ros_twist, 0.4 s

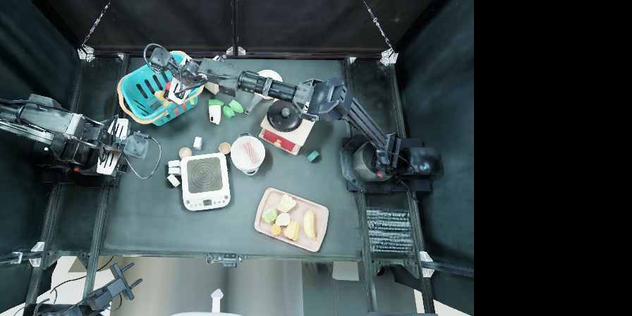R 212 211 126, 20 66 -73, -95 30 0, 59. L -32 282 151, -4 -25 -97, 99 -16 0, 63. Camera -234 -28 876, 27 2 -96, 2 -100 -1

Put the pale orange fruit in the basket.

right_twist: {linear: {x: 0.001, y: 0.001, z: -0.003}, angular: {x: 0.00, y: 0.00, z: 0.00}}
right_gripper: {position: 0.060}
left_twist: {linear: {x: 0.000, y: 0.000, z: 0.000}, angular: {x: 0.00, y: 0.00, z: 0.00}}
left_gripper: {position: 0.063}
